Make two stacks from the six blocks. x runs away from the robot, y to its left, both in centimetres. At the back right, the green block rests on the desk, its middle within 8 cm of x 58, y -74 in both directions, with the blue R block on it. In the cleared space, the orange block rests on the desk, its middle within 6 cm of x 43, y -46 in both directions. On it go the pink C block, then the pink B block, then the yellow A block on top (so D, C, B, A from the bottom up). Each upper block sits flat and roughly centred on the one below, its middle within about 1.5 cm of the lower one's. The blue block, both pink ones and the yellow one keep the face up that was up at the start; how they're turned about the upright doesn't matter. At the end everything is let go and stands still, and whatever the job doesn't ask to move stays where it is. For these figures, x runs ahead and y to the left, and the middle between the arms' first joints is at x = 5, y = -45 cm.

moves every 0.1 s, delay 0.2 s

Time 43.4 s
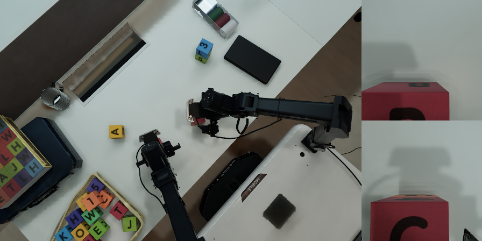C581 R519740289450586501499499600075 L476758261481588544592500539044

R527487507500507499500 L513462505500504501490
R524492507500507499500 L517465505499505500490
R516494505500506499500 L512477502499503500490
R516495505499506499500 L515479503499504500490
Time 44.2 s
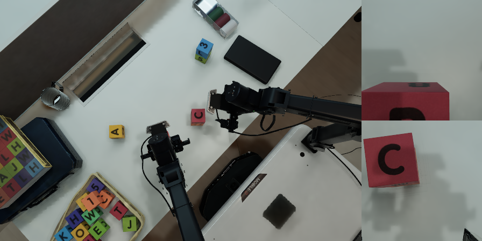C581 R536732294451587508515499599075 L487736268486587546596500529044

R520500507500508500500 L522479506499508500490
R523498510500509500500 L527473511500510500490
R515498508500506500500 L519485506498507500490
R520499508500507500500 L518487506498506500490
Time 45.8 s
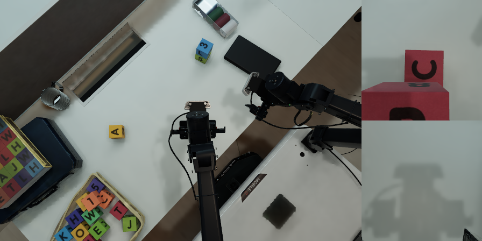C581 R565731305455586524547499588075 L514723280499588548600500502044

R508500501 L503507502
R509501501 L504507503500501501490
R509501502 L504507503
R507501500 L503505502
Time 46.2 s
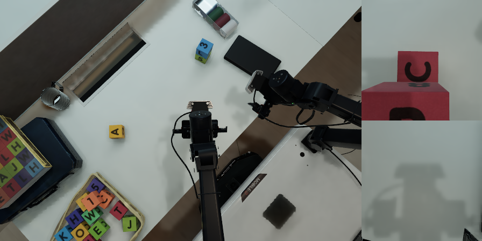C581 R567731306456586525548499588075 L516725281499588548600500502044

R504501499 L500502501
R502501498
hold
hold
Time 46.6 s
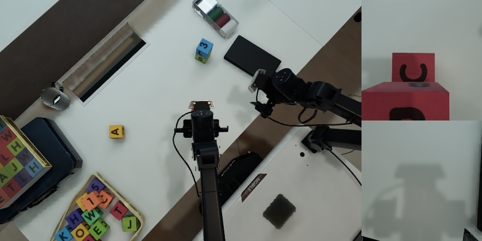C581 R569731307456586525548499588075 L517726281499588548600501501044

hold
hold
hold
hold
hold
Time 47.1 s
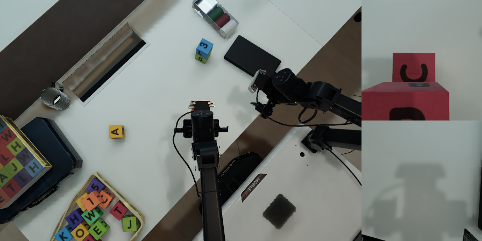C581 R569731306456587524547500588075 L517726281499588548600501501044

L501503511
L501506522
L501513521
L502518515500499499490
L501514509
L501510505
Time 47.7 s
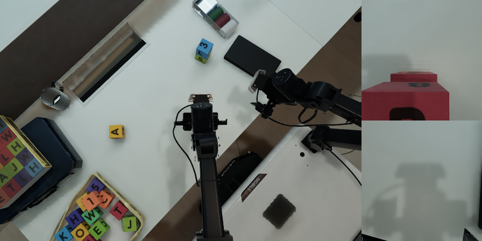C581 R569731306456587524547500588075 L516731288499588547600501502044

L501504501500500500533
L501501500500500500533
L501500500500500500528
L501499500500500500508
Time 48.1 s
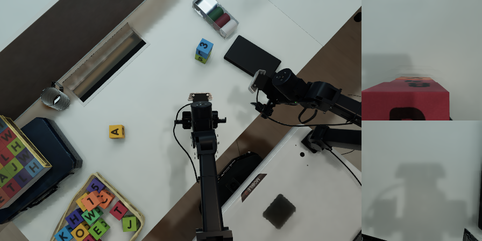C581 R569731306456587524547500588075 L516734290498588548600501502068

hold
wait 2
L501488494
L501477488
L496465480
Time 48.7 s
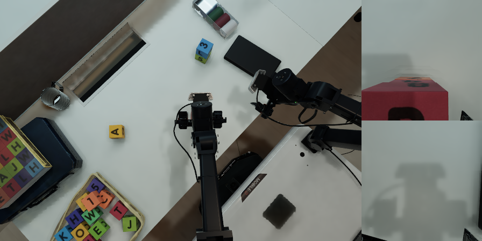C581 R569731306456587524547500588075 L517734289498588547600501502076

L491458476502500500500
L481470476
L473483478502500500500
L468498483
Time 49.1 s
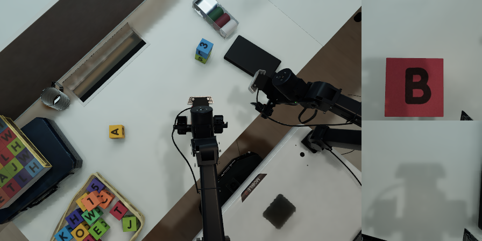C581 R569731306456587524547500588075 L514720282498587549600501503076

L468505488502501500500
L468508493503501500500
L467509494504501500500
L467508495505501500500
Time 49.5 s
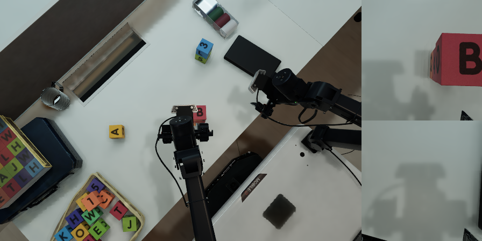C581 R569731306456587524547500588075 L500723276497587549600501505076

L467508495505501500500
L467508495504502500500
L468508495504502500500
L468511495504502500500
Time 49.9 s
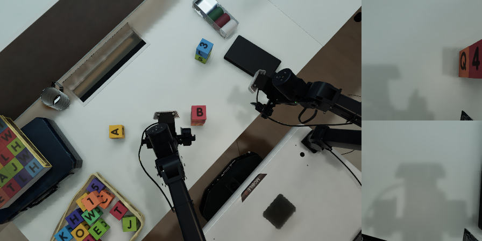C581 R569731306456587524547500588075 L487727274497585553600500506076

L468514495503501500500
L467513495503501500500
L467512495504502500500
L467512495504502500500
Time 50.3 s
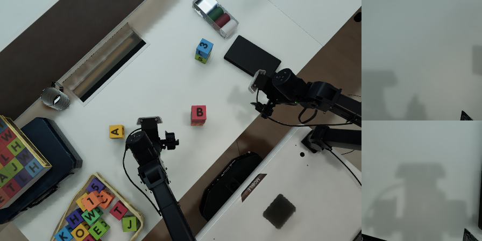C581 R569731306456587524547500588075 L473731271496583556600500507076

L468512495504502500500
L468512496504501500500
L467510496504501500500
L467509496504502500500
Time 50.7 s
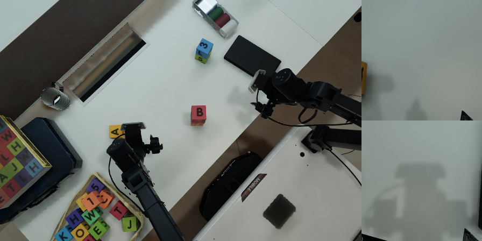C581 R569731306456587524547500588075 L460737268496581558600500508076

L469509496503502500500
L481506498503502500500
L486504499503502500500
L486502500503502500500
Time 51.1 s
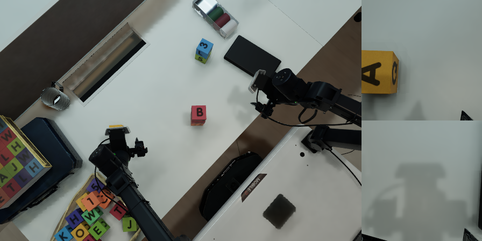C581 R569731306456587524547500588075 L448742265495580560600500509076

L485504499
L487503498
L492502499
L495501500
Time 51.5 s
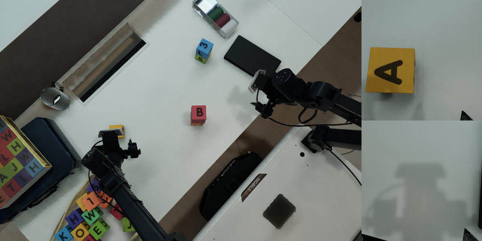C581 R569731306456587524547500588075 L443743265495579561600500508076

L496502499
L495502499
L495502499
L495501499
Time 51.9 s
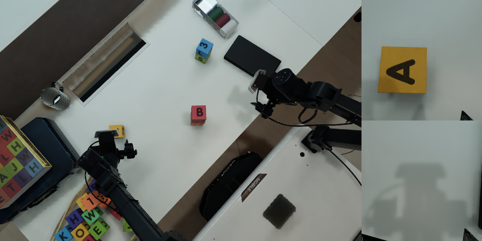C581 R569731306456587524547500588075 L440744265495579561600500508076

L497501499
hold
hold
L502499501
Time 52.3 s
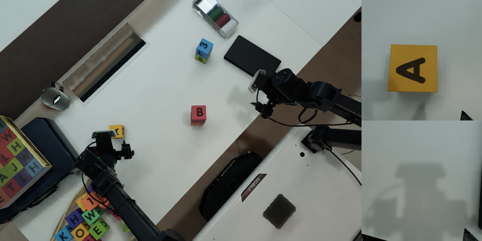C581 R569731306456587524547500588075 L438745264495579561600500508076

L502499501
hold
hold
hold
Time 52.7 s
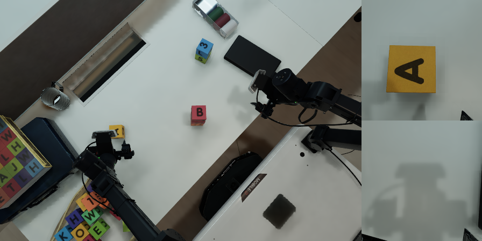C581 R569731306456587524547500588075 L438745265496579562600500507076

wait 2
L500506505
L499513511
L498519517
L497521520
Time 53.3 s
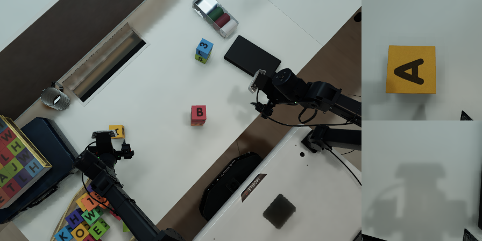C581 R569731306456587524547500588075 L438747266497579562600499507076

L496521520
L496520519
L496515516501499502489
L497511513501499502489
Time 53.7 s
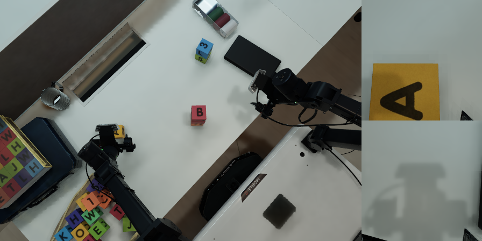C581 R569731306456587524547500588075 L438756273498579562600498505076

L497505507501499502460
L497501503500498501460
L497499501500498501460
L498499501500499501460
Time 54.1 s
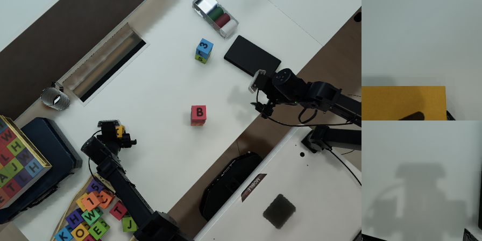C581 R569731306456587524547500588075 L438759276498578562600499505043

L498500501500499501460
L498499500500499501460
L500487501
L503475501
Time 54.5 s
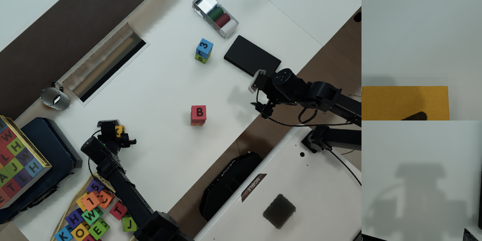C581 R569731306456587524547500588075 L437759276497578562600499506043

L514461501
L525451501
L533457502
L534471501
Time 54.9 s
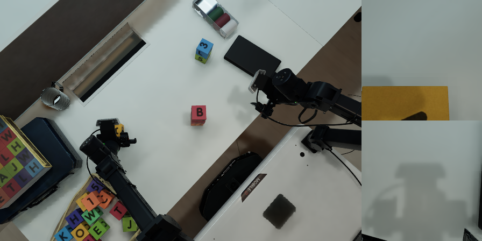C581 R569731306456587524547500588075 L441747277496578562600500507043

L533482499499500499490
L533483499
L532481500
L532480501500500500490
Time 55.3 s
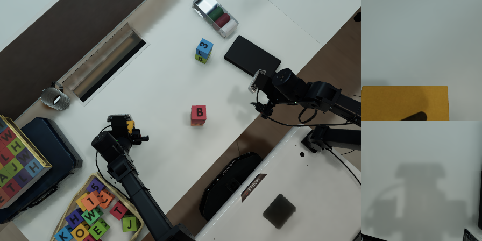C581 R569731306456587524547500588075 L454739277497578562600500505043

L533481502
L533481500
L532482500500500500490
L532482500
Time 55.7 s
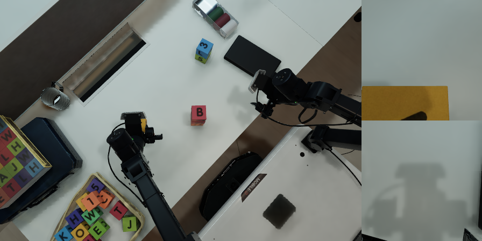C581 R569731306456587524547500588075 L467732279497578562600500505043

L532483499
L533482499
L532482500499500500490
L532483499
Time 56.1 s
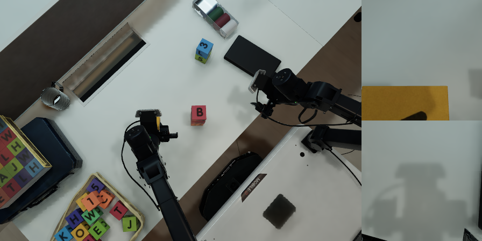C581 R569731306456587524547500588075 L480725280498578563600500504043

L532483499
L532481500
L532481500500500500490
L531481500
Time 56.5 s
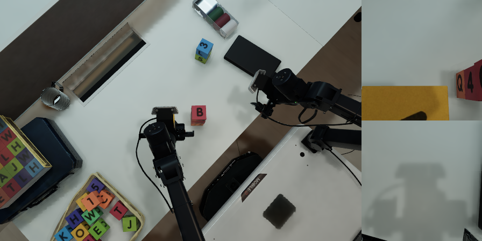C581 R569731306456587524547500588075 L492719280498578562600500502043

L531482500
L530484500
L519489499
L515494498
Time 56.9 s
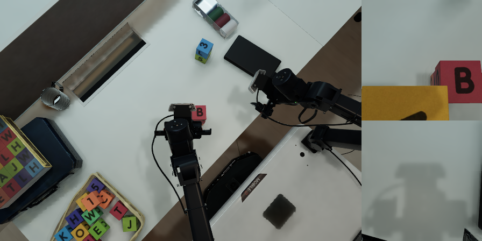C581 R569731306456587524547500588075 L505713281499578562600500501043

L514497498
L516497499
L513498500
L508498499
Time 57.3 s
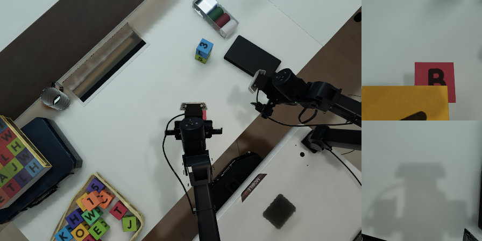C581 R569731306456587524547500588075 L512712282499578562600500501043

L505500499501500501490
L504502499
L504502500
L505502500
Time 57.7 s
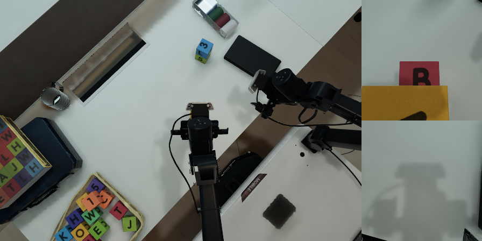C581 R569731306456587524547500588075 L515713281499579562600500501043

L505501501
L502500501
hold
L499498500
